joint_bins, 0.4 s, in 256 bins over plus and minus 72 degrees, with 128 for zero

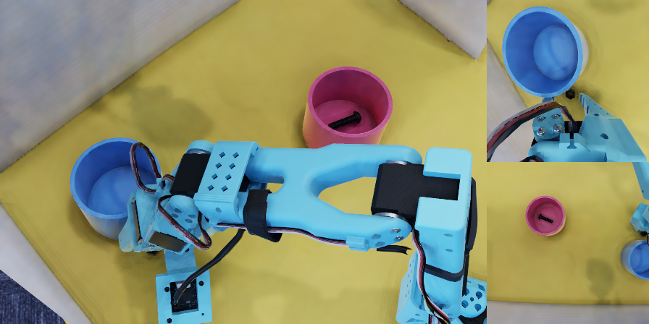R joints -34 15 6 48 30, 220 155 21, 22 18 -96, -44 -86 -26, 33. Camera 31 207 526, 34 -30 -89, -65 -76 0

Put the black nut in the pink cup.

128 130 128 126 128 0
